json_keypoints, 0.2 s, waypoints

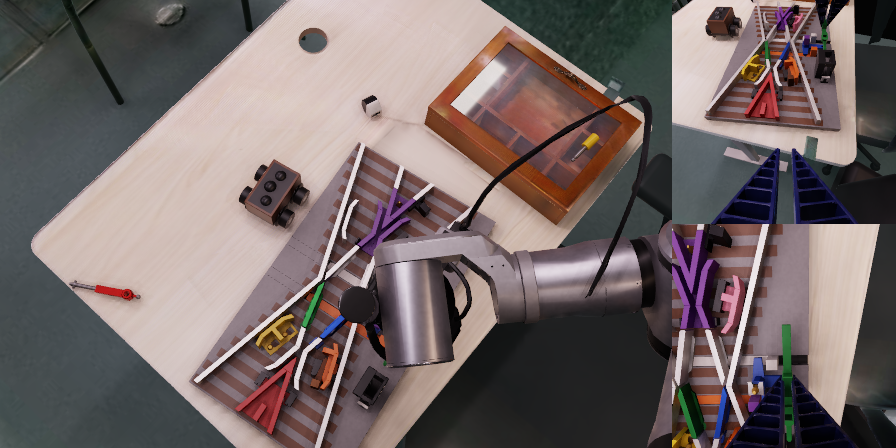R 302 -253 66, 14 -24 -96, -88 -48 0, 10. L 204 55 103, 45 -68 -57, -83 -55 0, 14. Camera 169 -56 1024, 29 -16 -94, -48 -88 0
{"right": {"points": [286.2, -224.5, 181.5, 315.4, -245.9, 66.1, 289.5, -260.1, 66.0]}, "left": {"points": [149.9, 136.9, 172.3, 190.0, 45.6, 103.5, 218.2, 64.3, 103.5]}}

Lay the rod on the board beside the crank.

{"right": {"points": [283.6, -225.0, 173.6, 308.1, -248.7, 58.1, 290.6, -258.4, 58.1]}, "left": {"points": [149.9, 136.9, 172.4, 190.0, 45.5, 103.7, 218.2, 64.2, 103.6]}}
